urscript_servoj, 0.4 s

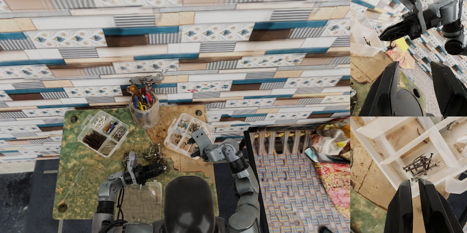R joints -61 -25 15 8 84 89 -40, 320 -64 65, 36 25 -90, 47 -88 -6, 8. L joints -15 44 0 -1 -62 41 -64, 239 87 123, 26 -96 5, -70 -15 70, 35. Camera -38 52 1095, 45 -2 -89, -3 -100 1
servoj([-1.0670, -0.4379, 0.2608, 0.1386, 1.4650, 1.5616, -0.7001]) # right
rq_move(231) # right
servoj([-0.2559, 0.7711, 0.0045, -0.0153, -1.0905, 0.7242, -1.1131]) # left
rq_move(147) # left

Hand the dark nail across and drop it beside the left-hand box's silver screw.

servoj([-1.1887, -0.4031, 0.3072, 0.3862, 1.5698, 1.4574, -0.8846]) # right
rq_move(232) # right
servoj([-0.2839, 0.7192, 0.0376, 0.0628, -1.1905, 0.7745, -1.0934]) # left
rq_move(171) # left
